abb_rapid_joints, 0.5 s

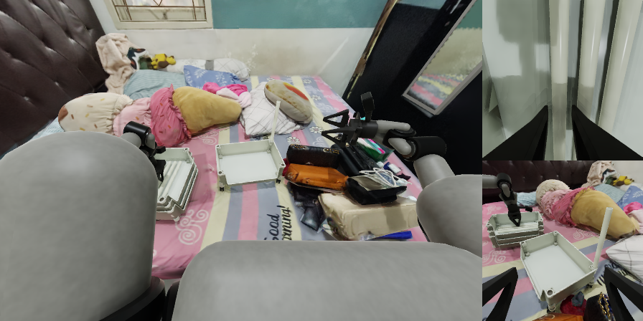R joints 4 45 23 -115 39 20 -74, 533 -226 328, 37 91 -15, 93 -38 -1, 89. L joints -26 44 -15 -78 25 82 -26, 486 417 86, 3 -1 -100, -5 -100 1, 24. Torso joints 371. Base. Camera 65 61 644, 69 0 -72, 1 -100 0
T_ROB_R: MoveAbsJ [4.3,44.8,22.8,-115.3,38.9,20.5,-73.9], vmax, fine, tool0;
T_ROB_R: g_MoveTo 89.3;
T_ROB_L: MoveAbsJ [-26.2,44.2,-14.6,-78.2,25.3,82.2,-25.8], vmax, fine, tool0;
T_ROB_L: g_MoveTo 24.2;
Set_torso [370.9];
Set_base [0.0,0.0,0.0];

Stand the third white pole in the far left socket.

T_ROB_L: MoveAbsJ [-31.9,42.6,-22.3,-69.1,26.6,79.8,-27.0], vmax, fine, tool0;
T_ROB_L: g_MoveTo 0.0;
